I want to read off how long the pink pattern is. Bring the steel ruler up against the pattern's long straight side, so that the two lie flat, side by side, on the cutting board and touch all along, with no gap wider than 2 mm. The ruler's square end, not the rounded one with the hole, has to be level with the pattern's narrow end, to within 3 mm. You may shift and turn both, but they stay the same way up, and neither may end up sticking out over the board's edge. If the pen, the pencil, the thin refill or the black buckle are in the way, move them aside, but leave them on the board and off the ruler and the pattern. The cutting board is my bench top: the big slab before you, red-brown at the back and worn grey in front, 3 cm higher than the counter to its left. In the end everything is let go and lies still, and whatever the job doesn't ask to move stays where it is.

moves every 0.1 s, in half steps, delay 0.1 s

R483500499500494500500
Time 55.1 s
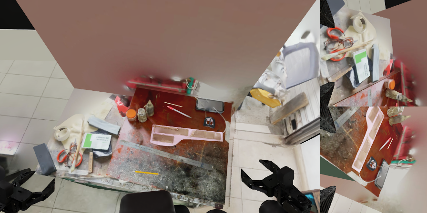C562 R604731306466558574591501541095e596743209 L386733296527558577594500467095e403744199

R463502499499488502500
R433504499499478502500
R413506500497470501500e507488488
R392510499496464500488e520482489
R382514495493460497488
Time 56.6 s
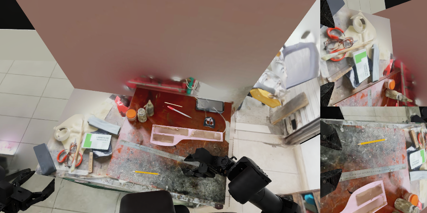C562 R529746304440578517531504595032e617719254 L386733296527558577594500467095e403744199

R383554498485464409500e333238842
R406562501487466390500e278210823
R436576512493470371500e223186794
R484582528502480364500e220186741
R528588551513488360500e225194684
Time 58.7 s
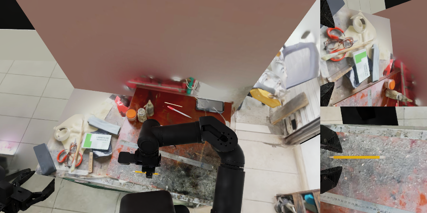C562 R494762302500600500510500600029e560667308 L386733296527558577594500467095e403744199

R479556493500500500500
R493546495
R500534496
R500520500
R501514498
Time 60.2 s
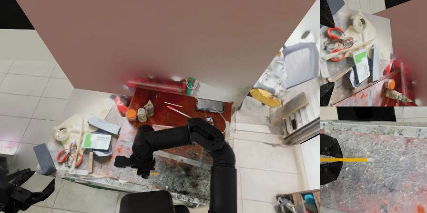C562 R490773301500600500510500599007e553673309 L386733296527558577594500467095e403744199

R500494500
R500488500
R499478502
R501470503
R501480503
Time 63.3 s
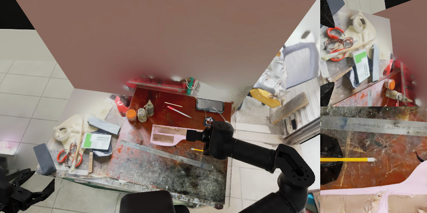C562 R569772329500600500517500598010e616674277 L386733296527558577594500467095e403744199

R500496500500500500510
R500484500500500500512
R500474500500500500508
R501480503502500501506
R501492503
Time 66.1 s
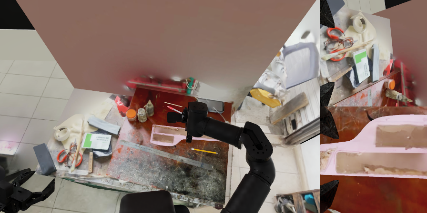C562 R547775355499600500510500599079e593677299 L386733296527558577594500467095e403744199

R500512500
R500506500
R500504500
R500500500500498500495
R500498500500498500495
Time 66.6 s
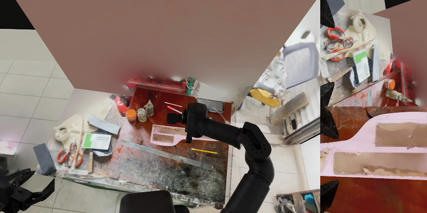C562 R547778355500600500510500599079e593679299 L386733296527558577594500467095e403744199

R500494500500500500490
R500494500500500500492
R500494500500500500488
R501494498500500500491
R501494498500500500474
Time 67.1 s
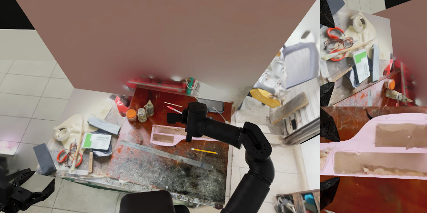C562 R547776355500600500510500600068e593678299 L386733296527558577594500467095e403744199

R500496500500500500478
R502498501500500500483
R503498499500500500489e503508499
R503492499500500500489
R499490497500500500489
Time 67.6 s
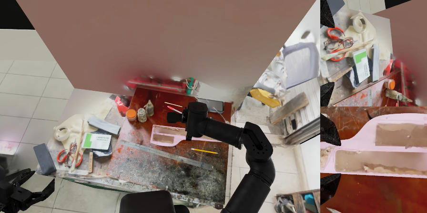C562 R547775355499600500510500600056e594678299 L386733296527558577594500467095e403744199

R500478500
R499464502
R501474503
R501490503
hold
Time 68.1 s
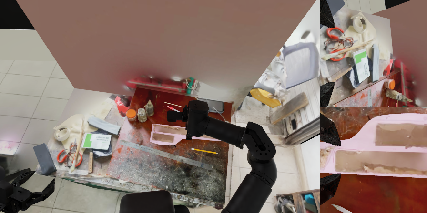C562 R547770355500600500509500600056e594676298 L386733296527558577594500467095e403744199

hold
R494496484500502500490
R487492470500504500490
R470488443499506502490
R460490422500506500490
R448494404500504500490
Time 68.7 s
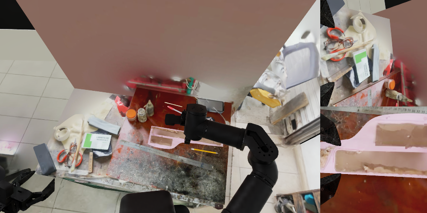C562 R542768344501600500515500599056e594677298 L386733296527558577594500467095e403744199

R442498392499504502490
R438504386497504503490
R437508388497504503490
R446510398500508500490
R444512393500510500490e466456514
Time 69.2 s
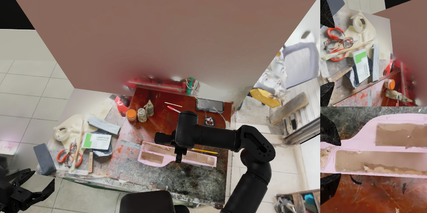C562 R531769322500600500518500598056e592680300 L386733296527558577594500467095e403744199

R454520410500510500490e471452511
R481524444502512496490e477462508
R501520483502504496490
R503512499
R500508500
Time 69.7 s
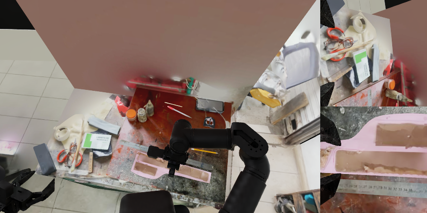C562 R524774308500600500525500597056e587675302 L386733296527558577594500467095e403744199

R499508497e493486501
R499506497e491480501
R502504501
hold
hold
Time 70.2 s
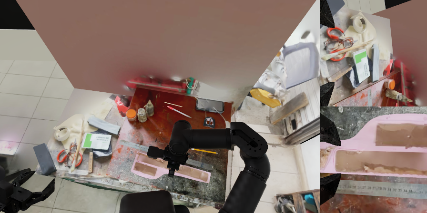C562 R524775308499600500525500597056e587673302 L386733296527558577594500467095e403744199

hold
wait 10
R502502501501500498514
R502500501502500496510
R501496498499500497507
R499492502
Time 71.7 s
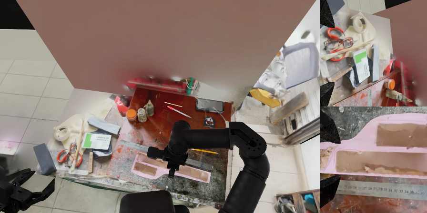C562 R524775308501600500525500597064e586672302 L386733296527558577594500467095e403744199

R488490517e483480504
R477490529497502501500e470480509
R462494553497504501500
R451498564495504502500
R454502552495504502500
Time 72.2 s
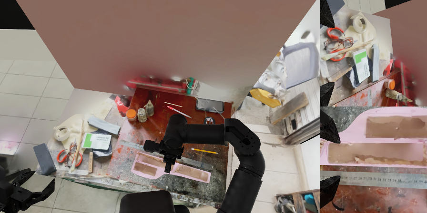C562 R519773315500600497526503596064e580670304 L386733296527558577594500467095e403744199

R467506536495504502500
R484510517e474488504
R494510504e485482500
R504506502
R499504497
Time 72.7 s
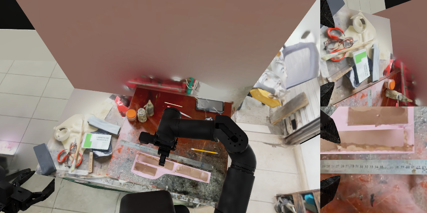C562 R513775321499600494528506596064e572669306 L386733296527558577594500467095e403744199

R496502489
R495500482
R493500480e492484499
R493500482e490482498
R497500481
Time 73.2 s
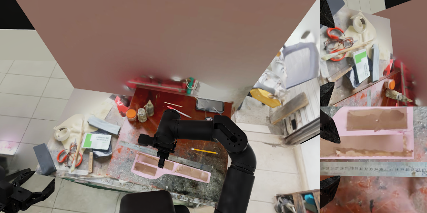C562 R512775318498600494528506596064e572668306 L386733296527558577594500467095e403744199

R496500483
R498500490
hold
hold
hold
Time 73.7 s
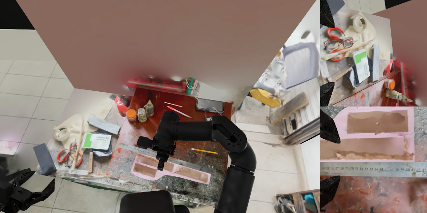C562 R512775316499600494528506596064e571666306 L386733296527558577594500467095e403744199

R499490502503500499500
R500482504
R502464505504498500500
R500452504504498500500
R498436506507500499510
R498426504507500499510
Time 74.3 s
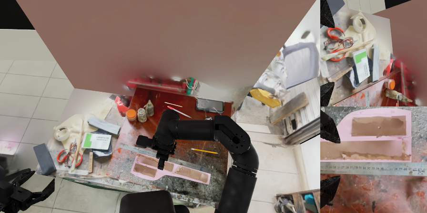C562 R512768316500600496528504596065e572661304 L386733296527558577594500467095e403744199

R498430504506500501508
R498440504
R499456502
R497468501503500499500e492464483
R499484502e492474488
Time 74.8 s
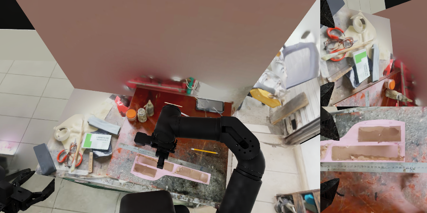C562 R511753316500600499528501596074e572652300 L386733296527558577594500467095e403744199

R501494503
hold
hold
hold
hold
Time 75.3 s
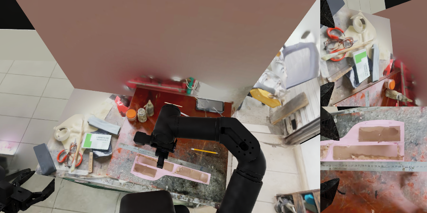C562 R512752316500600500528500596074e571649299 L386733296527558577594500467095e403744199

hold
hold
hold
hold
hold
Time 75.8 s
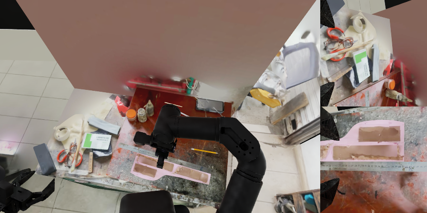C562 R512752316500600500528500596074e571649299 L386733296527558577594500467095e403744199

hold
hold
hold
hold
hold
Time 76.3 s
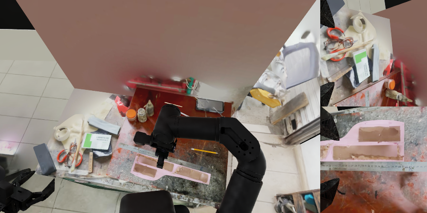C562 R512752316500600500528500596074e571649299 L386733296527558577594500467095e403744199

done
